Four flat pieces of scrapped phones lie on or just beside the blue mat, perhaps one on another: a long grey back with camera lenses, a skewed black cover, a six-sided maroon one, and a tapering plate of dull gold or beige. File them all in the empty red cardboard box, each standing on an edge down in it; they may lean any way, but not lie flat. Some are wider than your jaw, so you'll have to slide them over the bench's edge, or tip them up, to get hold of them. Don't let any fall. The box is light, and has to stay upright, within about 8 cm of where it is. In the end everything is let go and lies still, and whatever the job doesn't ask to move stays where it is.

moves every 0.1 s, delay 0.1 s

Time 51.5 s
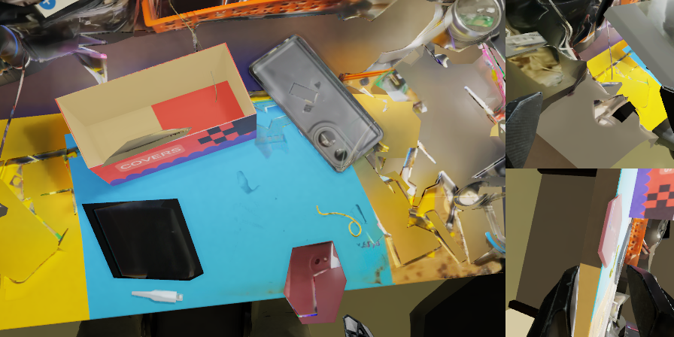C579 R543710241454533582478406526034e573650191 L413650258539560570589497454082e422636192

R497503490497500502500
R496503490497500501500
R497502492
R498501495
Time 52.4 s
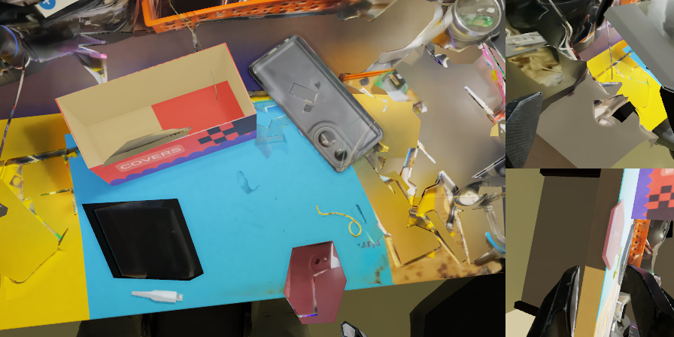C579 R542710239454535582480406528034e572650190 L413650258539560570589497454082e422636192

R497501505500499500494
R494501510500499500494
R493501510
R492500511
R492500513
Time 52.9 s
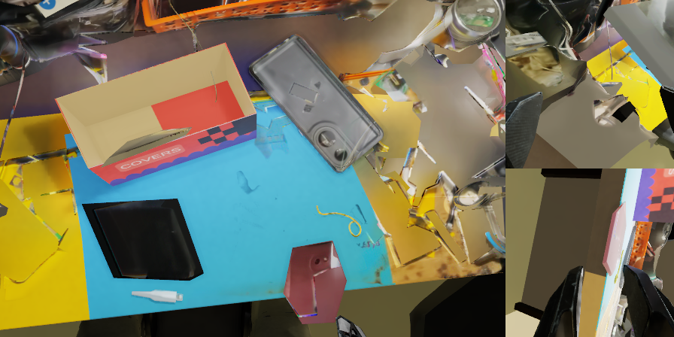C579 R541711241454535581480407529029e572651191 L413650258539560570589497454082e422636192

R493500512
R493500512
R493500512
R493500512
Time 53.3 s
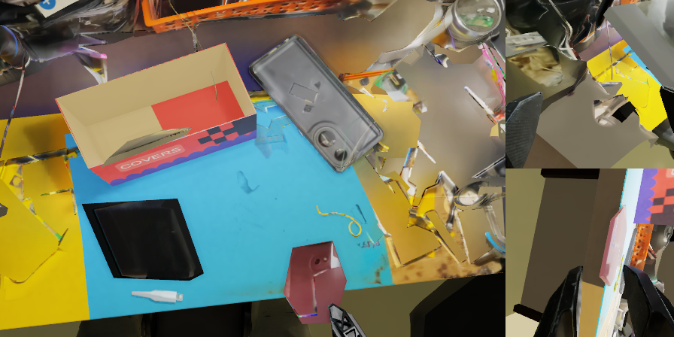C579 R539712245454536581480407529029e572652192 L413650258539560570589497454082e422636192

R496499508500500501472
R498499505500500501472
R499498503500499501487
R501505500498499498493
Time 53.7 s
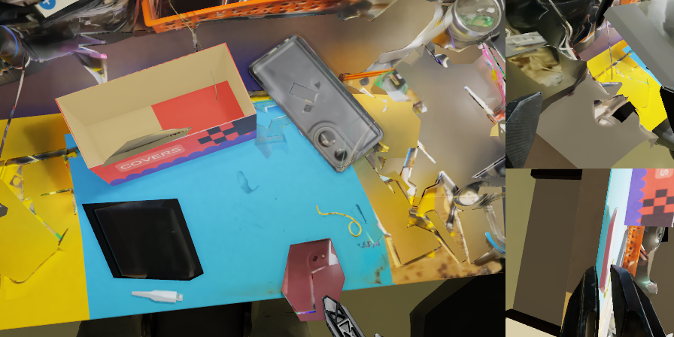C579 R537710247452531582482405526009e572653192 L413650258539560570589497454082e422636192

R501505500497500498493
R501505500497500498493
R502494500497500498493
R502484499497500498493
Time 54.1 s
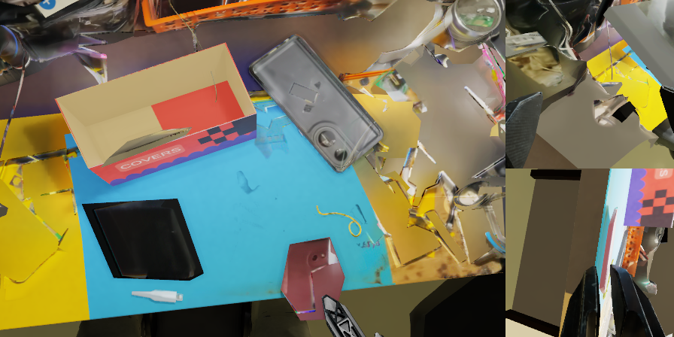C579 R537709248452531582482405525008e572652192 L413650258539560570589497454082e422636192

R502476500
R502476500497501498500
R501482503
R499488507
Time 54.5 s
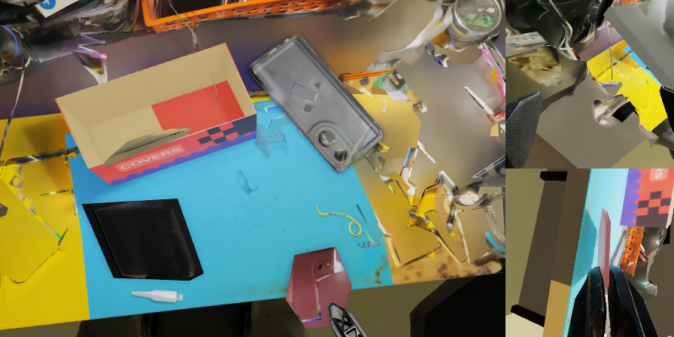C579 R537703245453537580479407531003e575645191 L413650258539560570589497454082e422636192

R500495506
R500497504
R500497504
R500497504
R500497504
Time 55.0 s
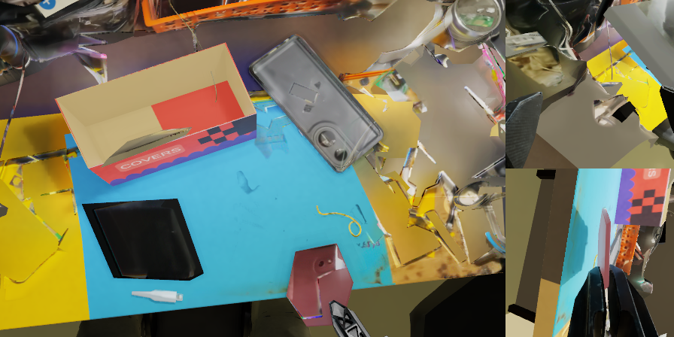C579 R537701246453536581479407530003e575644191 L413650258539560570589497454082e422636192

R500498503
hold
hold
hold
